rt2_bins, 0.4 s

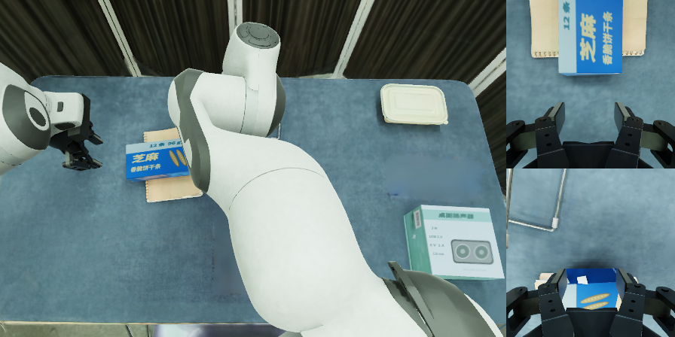R 614 66 132, -5 20 -98, -98 -22 1, 52. L 565 374 131, 2 -21 -98, -99 -15 1, 52. Camera 255 14 849, 36 -2 -93, 1 -100 2

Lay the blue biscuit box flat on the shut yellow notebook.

0 128 129 128 128 128 128 98 128 128 128 128 128 128 98
